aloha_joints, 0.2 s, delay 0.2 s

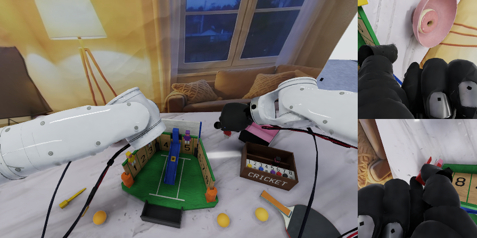R joints -14 -40 -2 -83 -57 -31 3, 565 -181 190, 27 -19 -94, -69 -72 -5, 12, tips -50 -119 188, -40 -138 195, -50 -116 104, -25 -109 113, -14 -106 107. L joints 21 -59 -6 -95 63 18 -70, 546 132 221, 10 39 -92, 99 -4 9, 30, tips -22 118 209, -9 146 209, -23 116 122, -2 109 119, 11 106 111. Camera 164 -9 619, 72 1 -69, 0 -100 -2
[0.367, -1.036, -0.109, -1.660, 1.104, 0.314, -1.214, 0.31, -0.022, 0.118, 0.209, -0.009, 0.146, 0.209, -0.023, 0.116, 0.122, -0.002, 0.109, 0.119, 0.011, 0.106, 0.111, -0.253, -0.692, -0.042, -1.442, -1.003, -0.550, 0.049, 0.13, -0.050, -0.119, 0.188, -0.040, -0.138, 0.195, -0.050, -0.116, 0.104, -0.025, -0.109, 0.113, -0.014, -0.106, 0.107]

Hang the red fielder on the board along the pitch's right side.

[0.367, -1.036, -0.109, -1.660, 1.104, 0.314, -1.214, 0.34, -0.022, 0.119, 0.208, -0.009, 0.145, 0.208, -0.023, 0.116, 0.122, -0.002, 0.110, 0.119, 0.011, 0.106, 0.111, -0.273, -0.761, 0.004, -1.578, -0.849, -0.303, 0.348, 0.00, -0.050, -0.119, 0.188, -0.040, -0.138, 0.195, -0.050, -0.116, 0.104, -0.025, -0.109, 0.113, -0.014, -0.106, 0.107]
